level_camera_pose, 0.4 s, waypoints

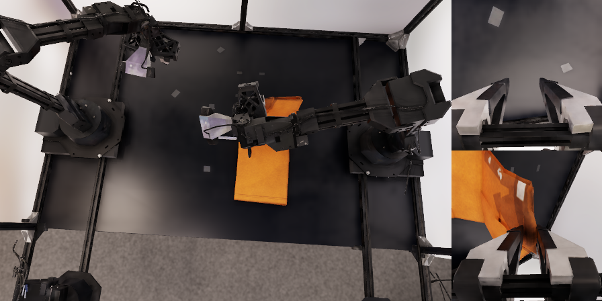R 88 719 317, 20 75 63, -20 -60 78, 12. L -198 808 503, 1 100 9, -98 -1 22, 35. Camera 928, 1 97 26, 100 -1 0
R522680329520575563480440578012 L450702376501600509402499522035

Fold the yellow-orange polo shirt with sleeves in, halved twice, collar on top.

R520678314522568570485431571000 L450702376501600509402499522036
